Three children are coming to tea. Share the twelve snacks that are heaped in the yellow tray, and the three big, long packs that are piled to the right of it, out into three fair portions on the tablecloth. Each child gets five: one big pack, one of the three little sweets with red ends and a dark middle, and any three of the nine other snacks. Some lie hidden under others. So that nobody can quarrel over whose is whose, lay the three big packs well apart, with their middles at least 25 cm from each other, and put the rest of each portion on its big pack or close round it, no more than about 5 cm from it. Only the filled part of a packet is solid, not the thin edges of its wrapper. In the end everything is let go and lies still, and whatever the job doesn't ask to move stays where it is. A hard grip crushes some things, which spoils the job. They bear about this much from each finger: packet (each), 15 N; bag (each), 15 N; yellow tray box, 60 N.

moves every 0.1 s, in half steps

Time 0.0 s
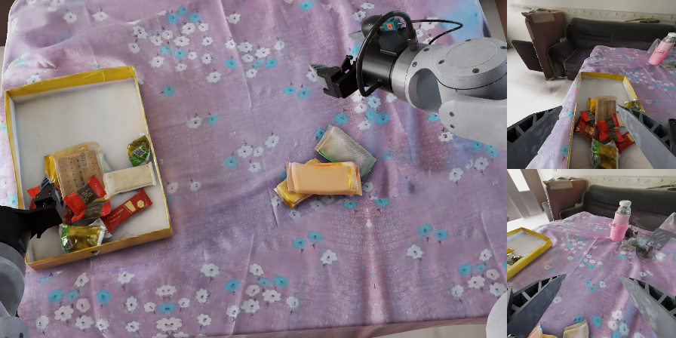C567 R529664369448558563577500563082e616591285 L418666315479558579596496528083e431648189

R501510484493490489495
R501520466489482477495
R503520459489480475491
R500522449487478477491
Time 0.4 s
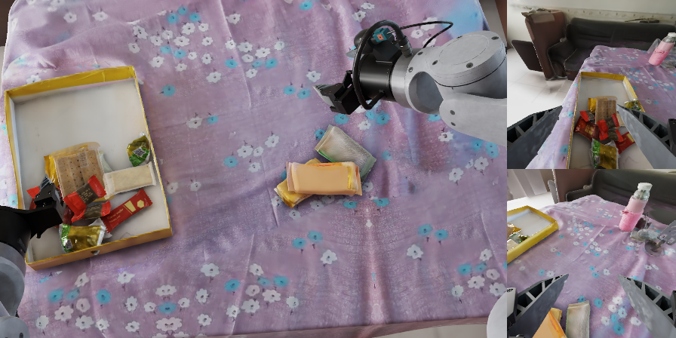C567 R529670361451571551568494573073e617590285 L418666315479558579596496528083e431648189

R503526448487478475491
R499522451489478475491
R499522453487478477493
R496520454487476477500
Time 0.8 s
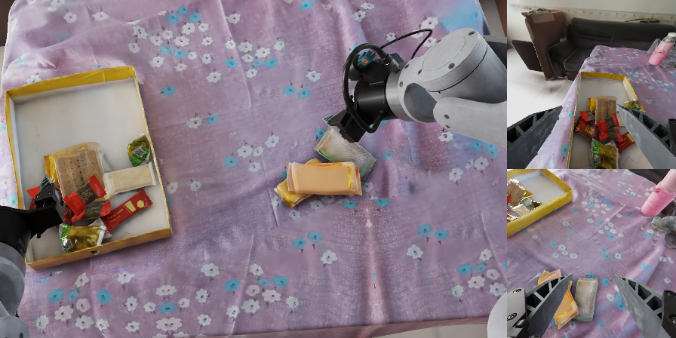C567 R531676351459584536554490584062e616591286 L418666315479558579596496528083e431648189

R497520459487476477500
R495520458487478477500
R496518463489478477500
R493516464489478477500
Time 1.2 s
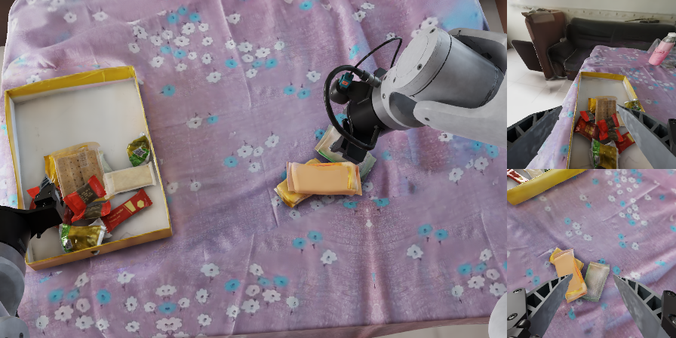C567 R532681342471593521538490592062e614596289 L418666315479558579596496528083e431648189

R494516466487478477500
R491516470486478478500
R491508482492488487500
R494498494496488488500
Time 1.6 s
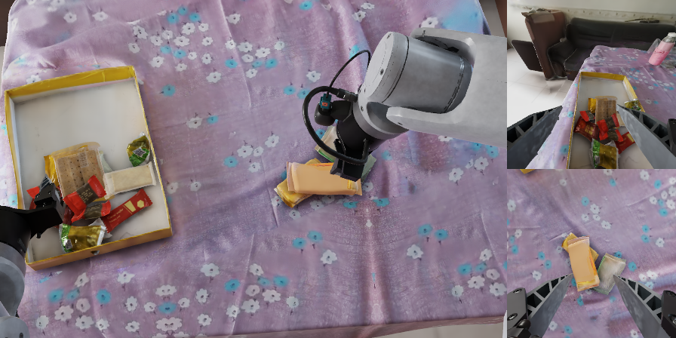C567 R532685334483598509525496597062e609597295 L418666315479558579596496528083e431648189

R497496497496486486500
R497496497496486486500
R494492506501490490500
R494494504501492492500
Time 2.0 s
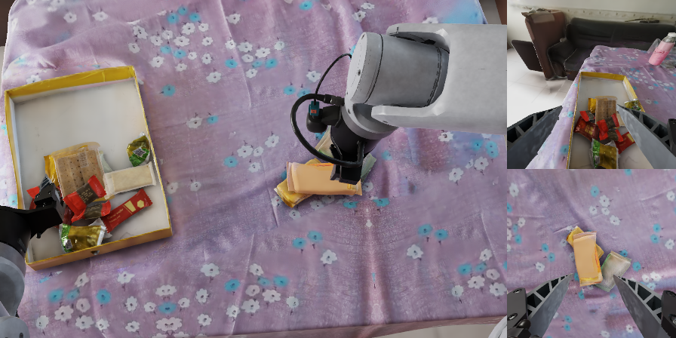C567 R532686332491599504517497599062e604590302 L418666315479558579596496528083e431648189

R497500495497490491500
R498502493496490488500
R500504494496490488500
R499502497497490491500
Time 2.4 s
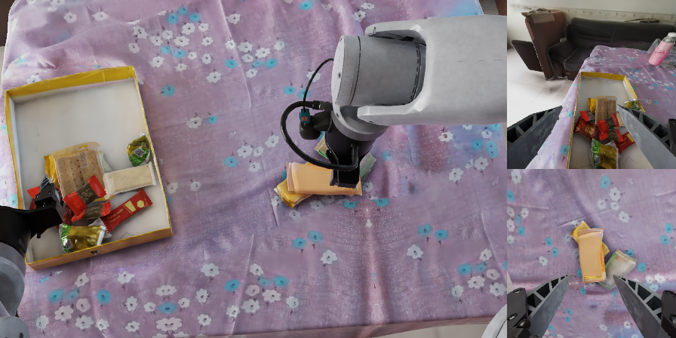C567 R532687330498600500510500599062e599586306 L418666315479558579596496528083e431648189

R499500497499496496500
R500500500
hold
hold
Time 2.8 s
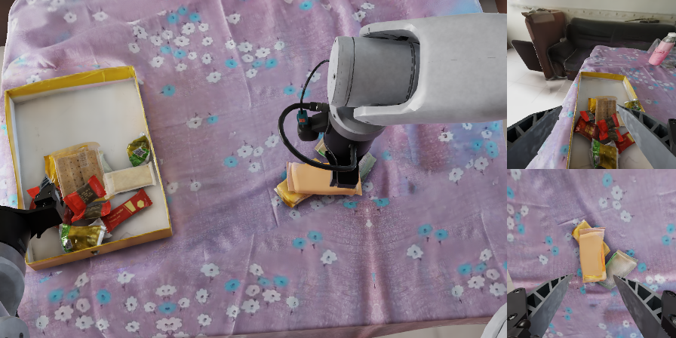C567 R532687330500600500509500600062e598585307 L418666315479558579596496528083e431648189

hold
R487502502500494500500
R474504502498492499500
R480520502
R489532501e470492520
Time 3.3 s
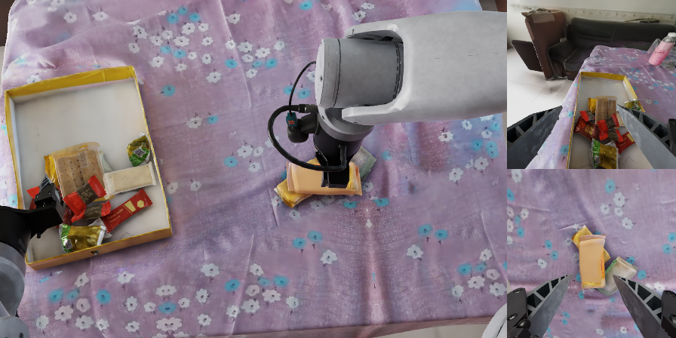C567 R529689330499600500506501600062e593585310 L418666315479558579596496528083e431648189

R498538499e471490518
R503534503
R501520503
R501520496
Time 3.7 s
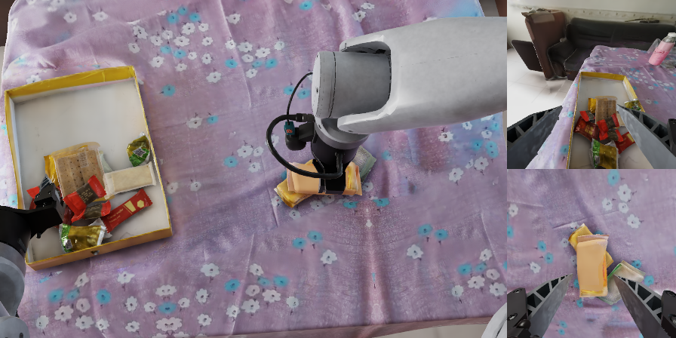C567 R529695331500600500506500600062e589584313 L418666315479558579596496528083e431648189

R500522500e477490511
R501522498e475484513
R503510505
R501508504
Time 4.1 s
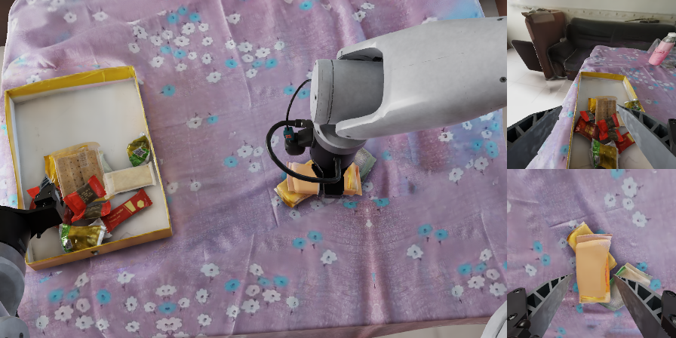C567 R529698330500600499506501600062e586583315 L418666315479558579596496528083e431648189

R499512502
R503516499e480492508
R501516498e478488509
R503508505
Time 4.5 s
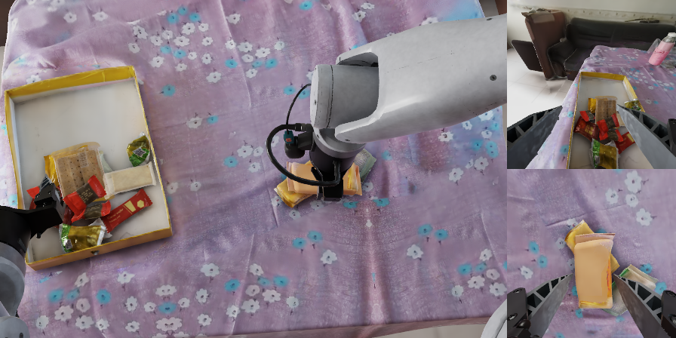C567 R529701330500600499506501600062e583582316 L418666315479558579596496528083e431648189

R499502504
hold
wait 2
R499500502502500501495
R499500502502500501495
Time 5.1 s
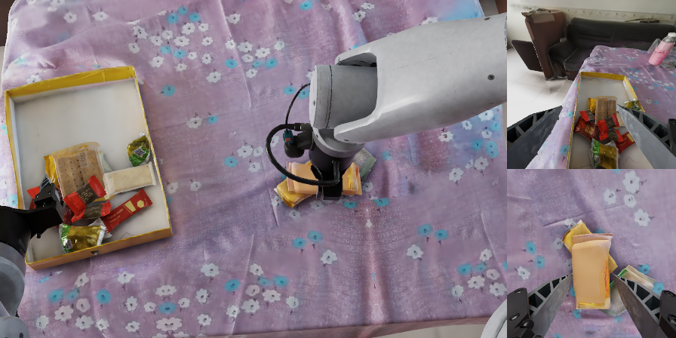C567 R529701331500600500506500600059e583582316 L418666315479558579596496528083e431648189

R501500498500500500491
R501500498500500500491
R501500498500500500491
R500500500500500500491
